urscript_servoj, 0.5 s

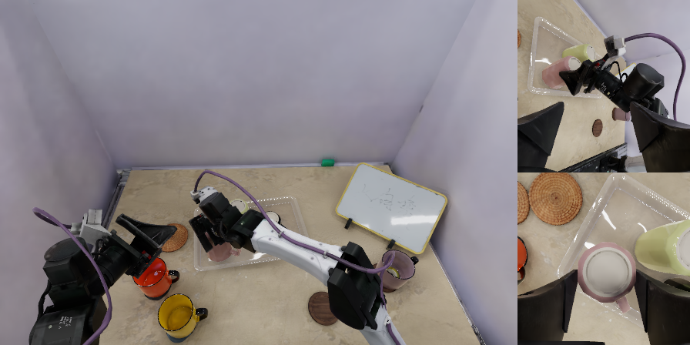R joints 51 132 117 -29 11 9, 395 146 111, 59 42 -69, 60 -80 2, 72. L joints 11 45 47 -23 31 -50, 278 245 277, 88 -36 -31, 7 -54 84, 87. Camera -50 45 837, 69 -4 -73, -5 -100 1
servoj([0.8935, 2.2987, 2.0390, -0.5060, 0.1989, 0.1584]) # right
rq_move(48) # right
servoj([0.1884, 0.7812, 0.8218, -0.3977, 0.5458, -0.8751]) # left
rq_move(4) # left

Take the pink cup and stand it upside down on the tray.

servoj([0.8883, 2.2761, 2.0272, -0.4988, 0.1970, 0.1573]) # right
rq_move(166) # right
servoj([0.1884, 0.7812, 0.8246, -0.3977, 0.5458, -0.8751]) # left
rq_move(0) # left
